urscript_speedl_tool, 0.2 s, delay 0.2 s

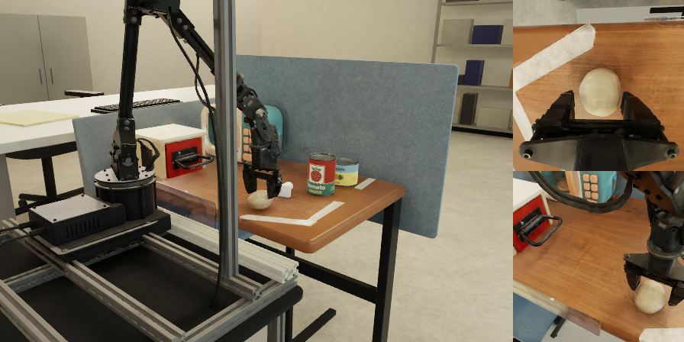R 10 287 819, 3 100 0, -74 2 68, 48. Camera 321, 0 29 96, 100 0 0

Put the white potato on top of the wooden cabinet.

speedl(in_tool([0.002, 0.000, 0.003, 0.01, -0.03, 0.00]), a=5)
rq_move(39)
